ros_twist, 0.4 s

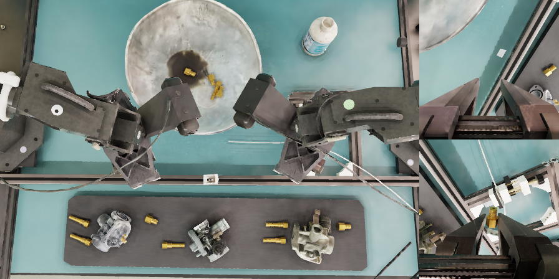R -50 -149 128, 0 -3 -100, 87 -49 1, 13. L -61 142 138, 1 -4 -100, -92 -39 0, 26. Camera -164 11 793, 18 1 -98, 2 -100 0

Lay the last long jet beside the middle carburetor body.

right_twist: {linear: {x: -0.105, y: -0.099, z: -0.011}, angular: {x: 0.01, y: 0.00, z: 0.37}}
right_gripper: {position: 0.000}
left_twist: {linear: {x: 0.096, y: -0.084, z: 0.000}, angular: {x: 0.01, y: 0.03, z: 0.29}}
left_gripper: {position: 0.026}
